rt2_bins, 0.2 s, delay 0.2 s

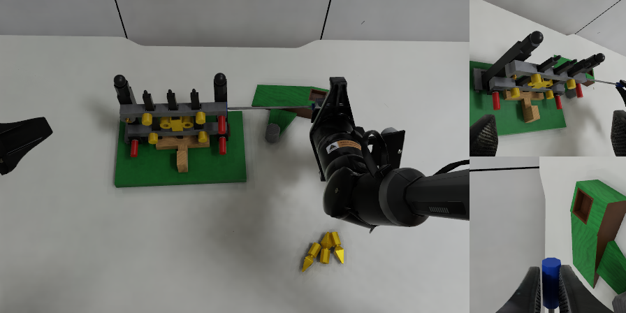R 401 -151 120, 88 3 -47, -47 -2 -88, 10. L 274 237 250, 71 -55 -44, -16 -73 66, 68. Camera 11 -14 700, 47 0 -89, 1 -100 0

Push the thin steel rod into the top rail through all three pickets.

0 128 133 128 128 128 128 255 128 128 128 128 128 128 79
